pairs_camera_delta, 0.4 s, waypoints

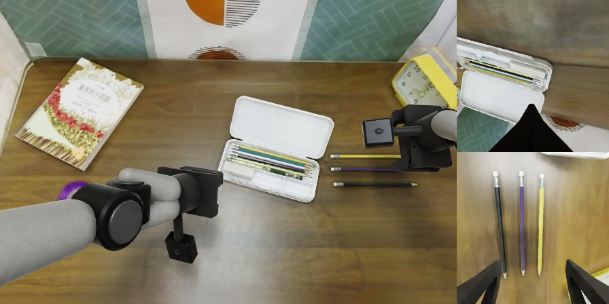R 306 -5 619, -14 24 96, -1 -97 24, 59. L -32 54 590, 37 -7 93, -92 -11 36, 0. Camera 664, 3 -40 -92

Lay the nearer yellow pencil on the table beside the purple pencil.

R: position x=+2 y=+1 z=-2 rotation rx=-0.5 ry=+0.1 rz=+0.1 grip=+1 | L: position x=+0 y=+0 z=+0
